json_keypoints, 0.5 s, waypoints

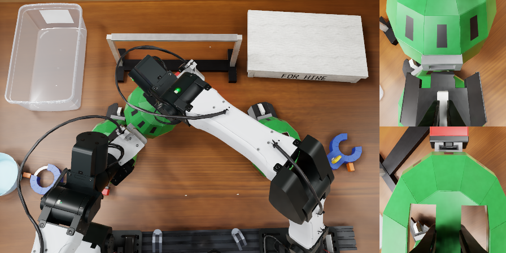R 346 86 148, 40 15 -90, -60 -70 -38, 18. L 228 188 149, 65 -19 -74, -61 -71 -35, 8. Camera 30 32 894, 31 -1 -95, -2 -100 0
{"right": {"points": [298.2, 67.9, 256.2, 357.8, 99.3, 155.1, 334.8, 72.7, 140.4]}, "left": {"points": [150.5, 210.7, 238.2, 219.2, 178.0, 144.4, 236.6, 198.0, 154.4]}}

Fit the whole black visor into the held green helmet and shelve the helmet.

{"right": {"points": [298.3, 67.9, 256.2, 352.6, 92.8, 151.6, 340.5, 78.8, 143.9]}, "left": {"points": [156.9, 207.3, 236.6, 228.5, 176.9, 144.7, 240.8, 190.9, 151.8]}}
